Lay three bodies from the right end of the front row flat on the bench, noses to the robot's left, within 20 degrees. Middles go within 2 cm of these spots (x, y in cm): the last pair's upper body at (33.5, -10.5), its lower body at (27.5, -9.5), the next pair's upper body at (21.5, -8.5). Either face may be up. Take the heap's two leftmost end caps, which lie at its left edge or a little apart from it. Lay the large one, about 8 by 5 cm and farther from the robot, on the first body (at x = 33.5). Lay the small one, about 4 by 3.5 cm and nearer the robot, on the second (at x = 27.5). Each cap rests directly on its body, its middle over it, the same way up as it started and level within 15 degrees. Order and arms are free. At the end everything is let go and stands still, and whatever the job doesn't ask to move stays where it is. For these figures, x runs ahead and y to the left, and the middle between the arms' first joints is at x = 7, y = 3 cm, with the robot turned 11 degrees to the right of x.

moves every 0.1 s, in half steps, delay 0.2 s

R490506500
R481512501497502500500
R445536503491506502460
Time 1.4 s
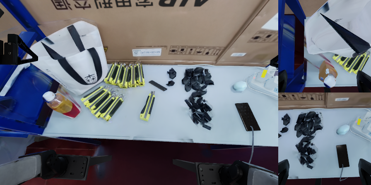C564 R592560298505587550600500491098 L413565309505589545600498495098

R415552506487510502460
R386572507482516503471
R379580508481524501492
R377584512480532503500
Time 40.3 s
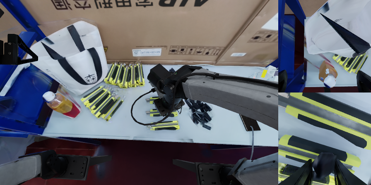C564 R525632292499600501592501539033 L413565310504589545600498495098

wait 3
R502506499
R502512499
R502512499500500500515
R503512498499500498515
R504512495496500498514
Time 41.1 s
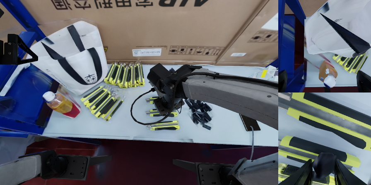C564 R525632292499600501592501539033 L413565310504589545600498495098

R505512494
R505512494
R504512495
R502484499
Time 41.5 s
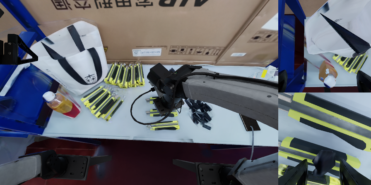C564 R524632292498600502592501539046 L413565310504589545600498495098

R498458501
R498440507499502498500
R501432504
R517448527507514502500
R532458556514524505500
R545470608532544509520
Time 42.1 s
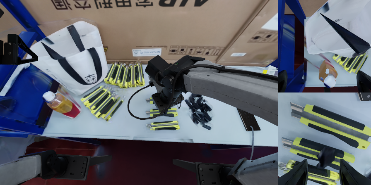C564 R523625295498600503592501539046 L413565310504589545600498495098

R553476655544558512520
R553480682556566511511
R547484697562568509500
R540502675555560504500
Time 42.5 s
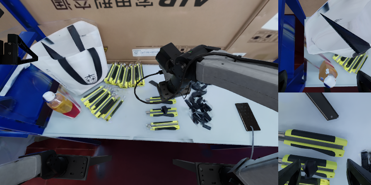C564 R530621309497599515598500519065 L413565310504589545600498495098

R536514650548552501500
R527520600534536499500
R518520564526524501500
R510514540518514501500
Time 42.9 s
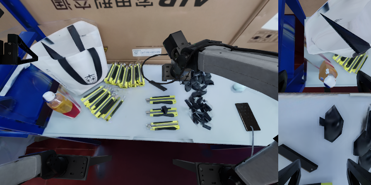C564 R536623331503593537600500492065 L413565310504589545600498495098

R509514526511510502500
R511514514506506501500
R513514510504506499500
R513516508502506499500
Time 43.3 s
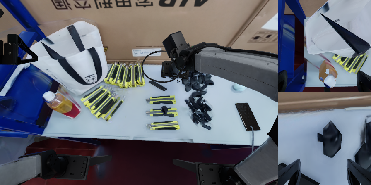C564 R536624337504590544599502487065 L413565310504589545600498495098

R512514506
R513512508
R511512504
R508508504
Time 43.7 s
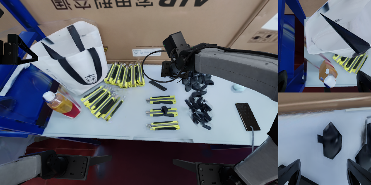C564 R537625337504589545599502486065 L413565310504589545600498495098

R503506500
hold
hold
hold
